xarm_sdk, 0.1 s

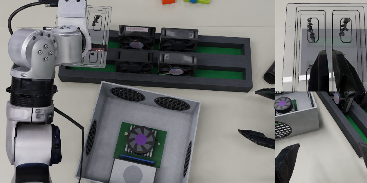R 280 -176 109, 35 74 -57, 90 -44 -1, 82. L 430 162 116, 60 -1 -80, -2 -100 0, 7. Camera 89 35 721, 34 1 -94, 4 -100 0
right.set_servo_cartesian([280.1, -175.7, 109.4, -178.6, -55.1, 63.0])
right.set_gripper_position(850)
left.set_servo_cartesian([430.2, 161.9, 116.0, -179.9, -36.9, -1.2])
left.set_gripper_position(72)

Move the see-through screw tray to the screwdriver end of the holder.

right.set_servo_cartesian([280.1, -175.6, 109.5, -178.6, -55.1, 63.0])
left.set_servo_cartesian([431.0, 158.7, 118.8, -180.6, -37.3, -1.0])
left.set_gripper_position(0)
